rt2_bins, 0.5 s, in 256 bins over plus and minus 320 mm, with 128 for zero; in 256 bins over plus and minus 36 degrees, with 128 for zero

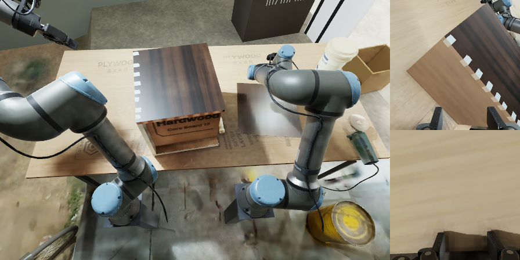R 710 -522 11, 25 -3 -97, -13 -99 0, 49. L 521 405 481, 1 -73 -68, -57 -57 59, 53. Camera -162 -15 1014, 48 -3 -88, -6 -100 0

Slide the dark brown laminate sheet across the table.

0 123 130 128 128 128 132 111 128 128 128 128 128 128 100
